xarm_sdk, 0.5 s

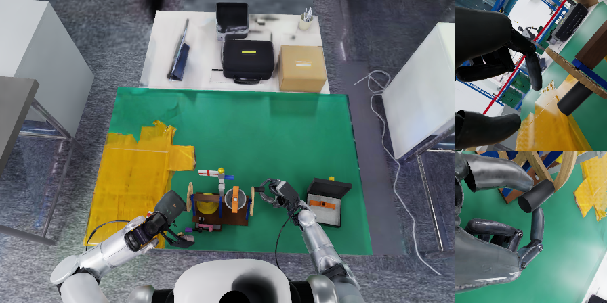R 444 -138 146, 8 97 -21, 99 -10 -9, 20, tips 66 134 62, 40 128 140, 26 99 68, 2 107 71, -20 113 68. L 363 204 190, 38 25 -89, -50 87 3, 34, tips 52 -123 93, 6 -133 148, -8 -97 68, -29 -99 69, -49 -98 67. Camera 79 14 1326, 41 -2 -91, -3 -100 1
right.set_servo_cartesian([444.4, -137.7, 146.2, -157.7, -76.9, 62.6])
right.set_gripper_position(164)
right.move_thumb(66.5, 133.9, 62.2)
right.move_index(39.8, 128.0, 140.5)
right.move_middle(25.9, 99.3, 68.4)
right.move_ring(1.6, 106.7, 71.3)
right.move_little(-20.4, 113.0, 67.7)
left.set_servo_cartesian([363.5, 204.1, 189.6, 177.8, 26.9, -151.1])
left.set_gripper_position(299)
left.move_thumb(52.0, -123.3, 92.6)
left.move_index(5.6, -132.8, 148.1)
left.move_middle(-8.4, -96.7, 67.9)
left.move_ring(-29.4, -99.5, 69.5)
left.move_little(-49.3, -97.6, 67.4)

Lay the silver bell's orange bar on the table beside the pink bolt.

right.set_servo_cartesian([444.3, -137.7, 146.4, -157.8, -76.9, 62.8])
right.set_gripper_position(0)
right.move_thumb(66.6, 133.9, 62.4)
right.move_index(39.8, 128.0, 140.4)
left.set_servo_cartesian([362.5, 61.1, 265.7, 182.1, 19.3, -174.9])
left.set_gripper_position(341)
left.move_thumb(52.0, -123.4, 92.5)
left.move_index(5.7, -132.7, 148.0)
